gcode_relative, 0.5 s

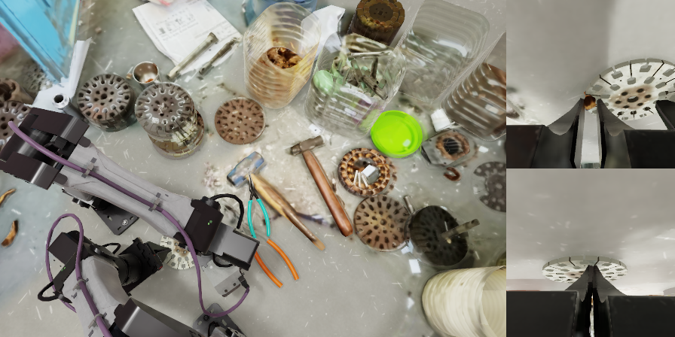R 20 23 16, 25 0 -97, 14 99 3, 0. L 107 -5 17, -7 1 -100, -99 16 7, 13. Camera 114 -167 799, 23 24 -94, 72 -70 0

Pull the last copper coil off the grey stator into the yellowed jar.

T1 G91 G1 X0.1 Y-0.6 Z-0.1 A0.1 B0.0 C0.0 S0.0
T2 G91 G1 X2.7 Y-1.2 Z19.4 A-0.2 B0.2 C0.0 S0.0
